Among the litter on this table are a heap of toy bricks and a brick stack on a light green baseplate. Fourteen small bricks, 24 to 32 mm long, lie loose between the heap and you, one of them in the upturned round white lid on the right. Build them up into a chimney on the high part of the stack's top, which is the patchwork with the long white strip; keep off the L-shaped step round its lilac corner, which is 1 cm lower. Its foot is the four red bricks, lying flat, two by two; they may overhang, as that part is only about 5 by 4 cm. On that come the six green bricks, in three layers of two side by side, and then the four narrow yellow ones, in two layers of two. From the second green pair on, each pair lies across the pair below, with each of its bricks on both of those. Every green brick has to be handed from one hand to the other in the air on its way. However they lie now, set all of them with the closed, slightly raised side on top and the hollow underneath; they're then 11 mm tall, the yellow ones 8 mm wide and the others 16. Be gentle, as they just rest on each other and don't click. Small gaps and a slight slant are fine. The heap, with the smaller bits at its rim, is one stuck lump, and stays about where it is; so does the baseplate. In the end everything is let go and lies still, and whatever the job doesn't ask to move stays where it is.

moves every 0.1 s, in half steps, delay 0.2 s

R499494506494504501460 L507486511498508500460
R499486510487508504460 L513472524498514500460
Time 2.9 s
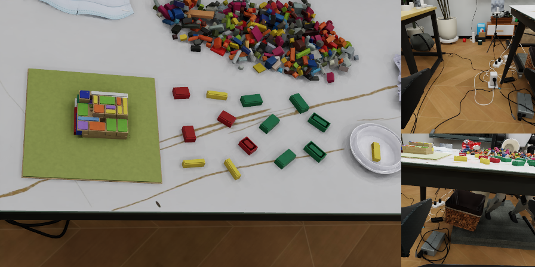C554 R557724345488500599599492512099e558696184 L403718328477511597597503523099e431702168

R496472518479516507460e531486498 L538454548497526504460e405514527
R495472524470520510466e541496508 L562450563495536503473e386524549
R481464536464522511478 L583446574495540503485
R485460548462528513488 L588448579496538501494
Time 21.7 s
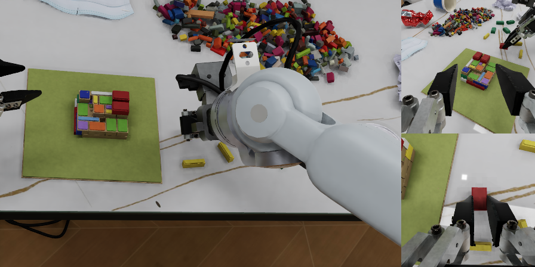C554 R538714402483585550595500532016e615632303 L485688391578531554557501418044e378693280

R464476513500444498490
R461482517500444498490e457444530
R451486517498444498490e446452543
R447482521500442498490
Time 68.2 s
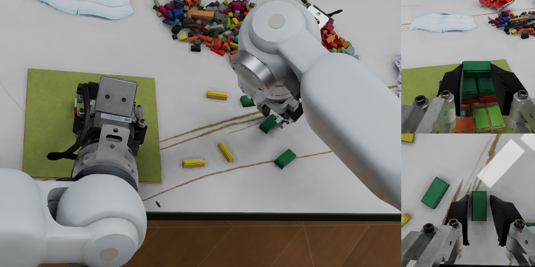C554 R574719413529590533576500434015e606645315 L512705408505535593600500495031e421666320

R498502498500498500494
R500502498500498500494
L500500500502500500514
L500500500502500500508
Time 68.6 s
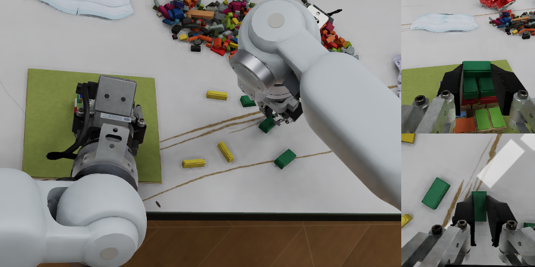C554 R574719413528590533576500435015e606645315 L511705408504535593600500495031e421666320

L500502500500500500505
hold
hold
hold
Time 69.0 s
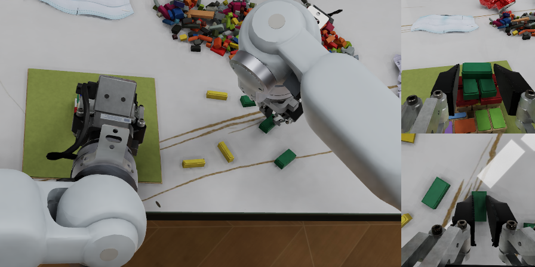C554 R574719413528590533576500435015e606645315 L511705408504535594600501495040e421666320

R500488500
R500474500
R494458501504490501490 L501488494
R487444506508480501490e519476480 L499478490
R471440506512466500490e526476469 L506464489504514501500
R455440506516456498490 L510458489508526503500
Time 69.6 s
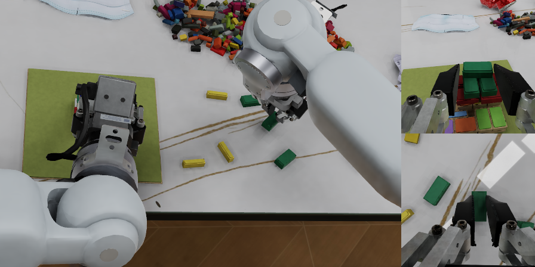C554 R574714413526590536580501440015e608644312 L511703407504535594600501495040e419665320

R441444502516450498490 L516458490513540508500e430488482
R433444501516448500490 L532462488517550510500e423488475
R429444500518448500490 L531470492517552510505
R429444500518448500490 L539470493517556510505
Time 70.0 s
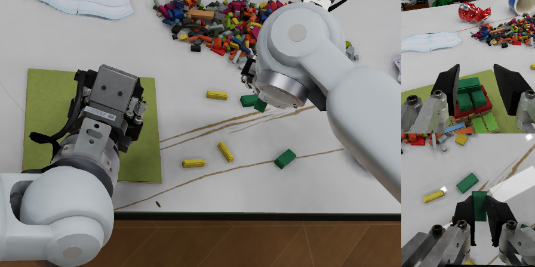C554 R563704413512585552596504472015e614641306 L515695406528528592595506469040e409661317

R428450498516448500490 L535472499516554512500
R430450498518450500490 L534474505518552513500e464480483
R434458497516452500490 L533478511519552511500e477490489
R438464495516454500490 L526484514517548508500
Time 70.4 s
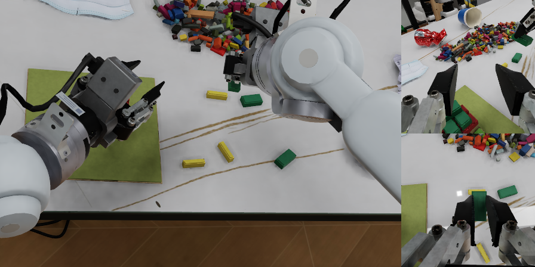C554 R549695413490578562599505510015e618639300 L525690403562521575573520434044e399655314

R458474494512462498490 L518490519515540508500
R471486492510470497490 L515494520513534508500
R478492495508480499490 L514500518509524507500
R483498494504486501490 L509504519505514505500
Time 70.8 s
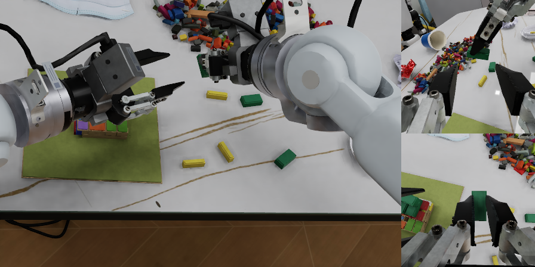C554 R538690412472572564592502539015e619634296 L532688404583518553546531417044e398653314

R488496498504492501490e500486498 L505504511504506503500e510514503
R496496499e498486498 L499502506e502514500
R498492502
R495490503
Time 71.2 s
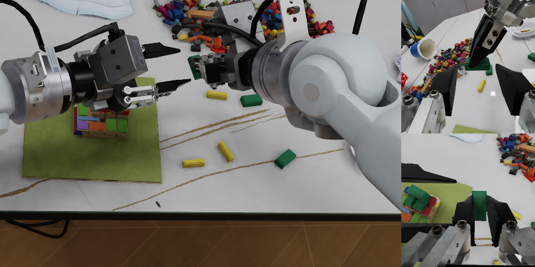C554 R537691411468571563590501544015e620633295 L533688406586518548541534415044e401654315

R497490504
R497490504
R498494502
R498496502
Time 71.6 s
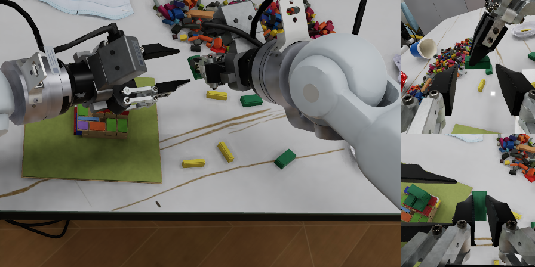C554 R536690411468571563589501545015e620632295 L533688406586518548541534415044e401654315

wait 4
L511504508
L520508513
L526508514
Re496478499 L522506513
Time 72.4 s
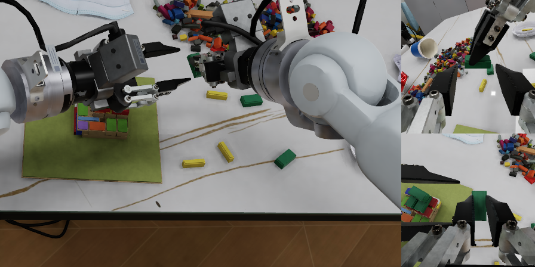C554 R536690411467570563589501545015e620632295 L535689407586518548541534415044e402654316

Re496472499 L515502510
L509502507
R502504498 L503500505500498500477e502514500
L504500501500498500477e500514498
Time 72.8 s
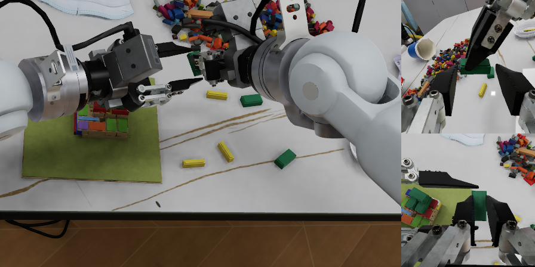C554 R536689412467570564589501545015e619629295 L538690409585519548541534415044e406656317

L502500498500500498483
L500498500500500498491
L500498500500500500491
L500498500500500500491
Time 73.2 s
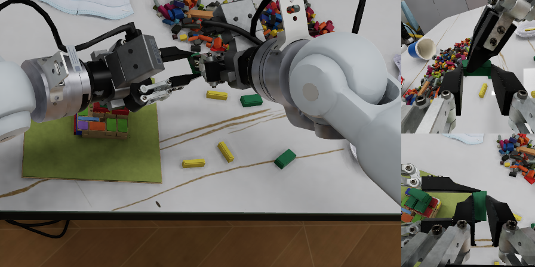C554 R536690411467570563589501545015e619629294 L538690409585518549541534415031e406657317

hold
hold
R500500500500500500514
R500500500500500500512
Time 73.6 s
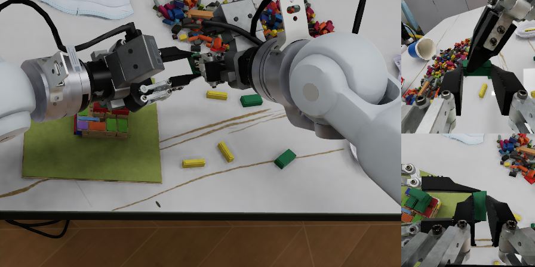C554 R536690411467570563589501545015e619629294 L538690409585518549541534415031e406657317

R500500500500500500510
hold
hold
hold
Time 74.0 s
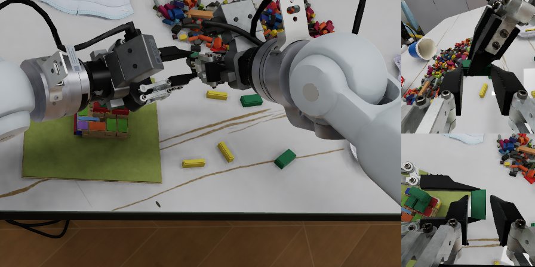C554 R536690411467570563589501545025e619629294 L538690409585518549541534416031e406657317

hold
R500496498
R503494496
R506488489e502482488
R509482481e504480482
R517478476496514499500 L489492494498492498490
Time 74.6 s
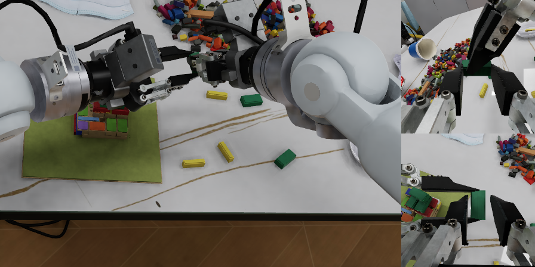C554 R537689410468570563590501544026e620628293 L538690409585518549541534416031e405657317

R526480471494528499500 L477486489497484495490
R543500470492542499500 L466490481495472491490
R557520469490554501500 L461496476492460487490
R569542469488558500506 L460512466488454484490e477566477
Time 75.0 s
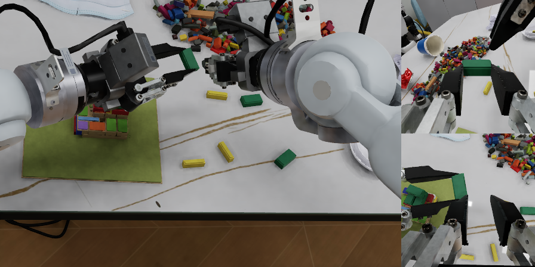C554 R544685406481573566597503525026e620626291 L532687410578516560554531422031e402660315

R571554467488558500506 L461518464488450482490e495582479
R577564470488560500500 L458524468490448483490
R579572470486560500500 L460526470488448482490
R574572474486558500500 L465530475488448482490
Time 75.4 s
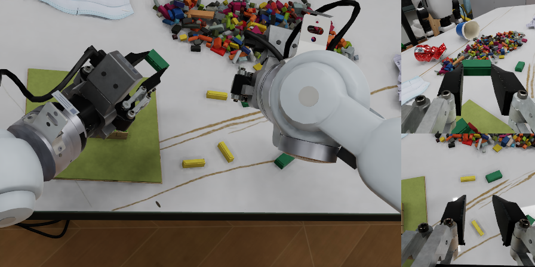C554 R559694401509578562598505480031e619625293 L521690407551513585583519447031e401671311

R573570480488558500500 L464532481490448483490e570584493
R560560486488552500500 L474534484490456486490e570576491
R548552490490544501500e476516541 L479532491491462489490
R531536498494530499500e483520534 L484526500495472491490
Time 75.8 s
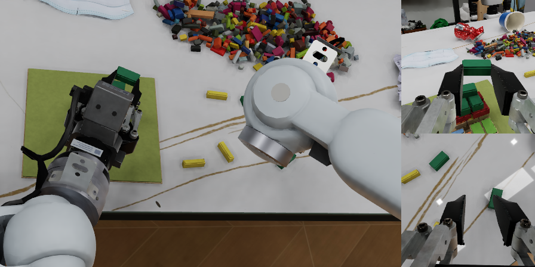C554 R573708396531583547582502442031e615624300 L514696402519516597598505480031e411685311

R516530498494520499500 L492526501497482494490
R506514503498510500500 L492516503498490498490
R502506502 L498508502e509516493
L498502502e503514492
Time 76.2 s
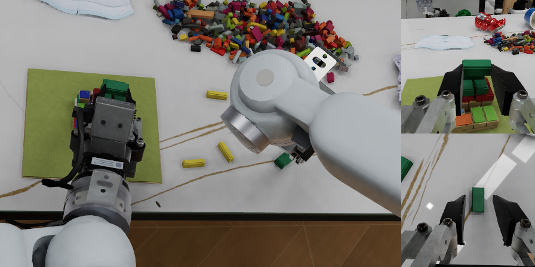C554 R578713396538584539571500430031e612626305 L512700402506518598600500494031e420691310

L500504500
hold
hold
hold
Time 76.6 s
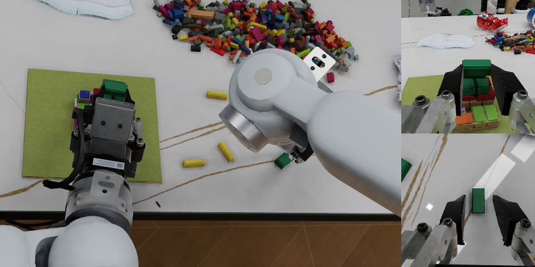C554 R578713396538584538571500430031e611626306 L512700402505518598600500495031e421693309

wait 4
R504512503 L499518504500500500507
R507524507 L501536506
R509528507 L499534504
R507526505 L500518502e504520486
R506518503 Le504520488
R504512503e502516502 L498506500
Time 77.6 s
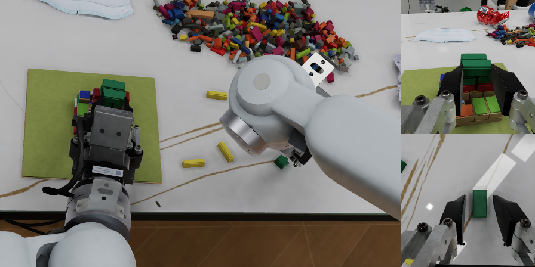C554 R579718397538584538571500430031e611627306 L512705403505517598600500494031e421695308

R502506502500500500477e502514500
R500502498498500500477
R500498500498500500484
R500500500500500500494
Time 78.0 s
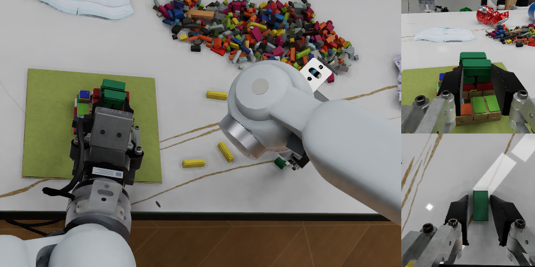C554 R579719397538584538571500430015e611629307 L512705403505518598600500494031e421697307

R500500500500500500494
R500500498500500500494
L500500500500500500514
L500498500500500500508
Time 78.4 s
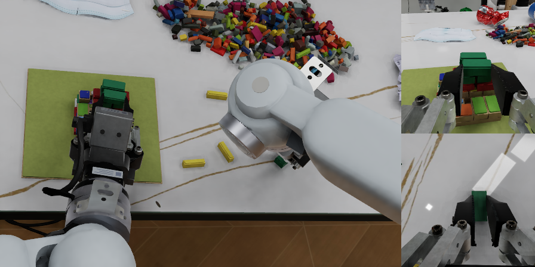C554 R579719397538584538571500430015e611629307 L512705403505518598600500495031e421697307

L500498500500500500505
hold
hold
hold
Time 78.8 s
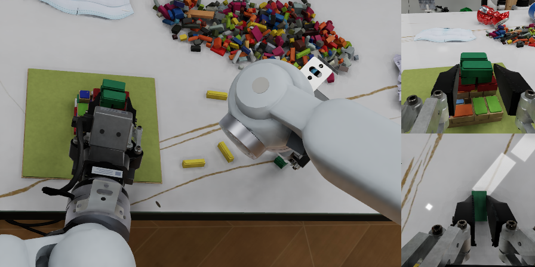C554 R579719397538584538571500430015e611629307 L512705403505518598600500495040e421697307

R500486500
R500474500
R494462503502492500490 L501490494
R487458504502486500490 L499478490
R471456502504478499490 L502472488502514500500e467502489
R455456504506470497490 L504472488504528503500e435494485
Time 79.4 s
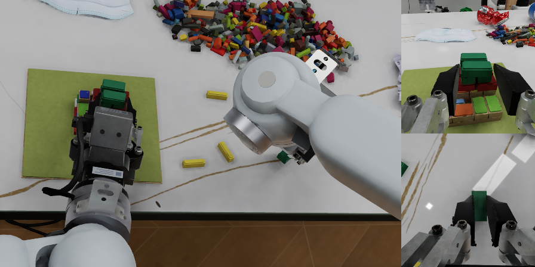C554 R579714397536584540574500433015e613628305 L512704402505518598600500495040e418696306

R433456501508462499490e515506480 L504478486503542505500
R423456500508460499490e512508484 L514474484505554505500
R415460498508460499490 L512474484507556507505
R413466498506462499490 L514476484505556507505
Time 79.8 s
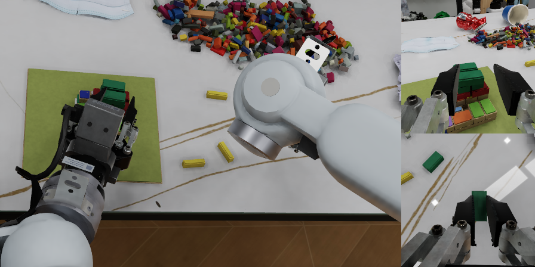C554 R568705398527581552588501452015e615627301 L514699400534516593594504465040e405692303

R415466498506464499490 L516478486505558505500e428452478
R413466500508462499490 L512478489505558505500e446458480
R413470500508462499490 L505486497505554507500
R417472499508462497490 L506482501507554507500
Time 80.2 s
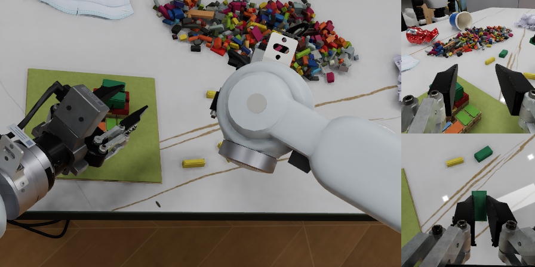C554 R551699398513578561597502478015e615627301 L519695394570516570569508428044e389681300

R428478498506466497490e499510504 L507488505507552507500
R436482495504470499490e501514504 L505496509507550507500
R450492495504476501490 L505500509505544505500e538486533
R462496497504480501490 L502504514503534505500e546492535
